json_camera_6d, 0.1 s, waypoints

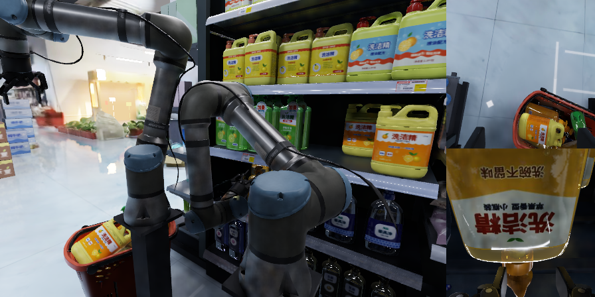R 143 120 1060, 56 -51 65, -80 -13 59, 52. L -713 -165 800, -24 85 47, 53 -29 80, 88. Camera 538, 0 -98 -21
{"right": {"position": [0.143, 0.120, 1.060], "rotation": [0.221, 0.849, 0.480, -0.796, -0.127, 0.591], "gripper": 0.052}, "left": {"position": [-0.713, -0.165, 0.800], "rotation": [-0.817, -0.435, 0.378, 0.526, -0.292, 0.799], "gripper": 0.088}}

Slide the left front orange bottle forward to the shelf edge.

{"right": {"position": [0.128, 0.119, 1.062], "rotation": [0.192, 0.850, 0.490, -0.841, -0.115, 0.529], "gripper": 0.052}, "left": {"position": [-0.713, -0.165, 0.799], "rotation": [-0.814, -0.433, 0.386, 0.531, -0.290, 0.796], "gripper": 0.088}}
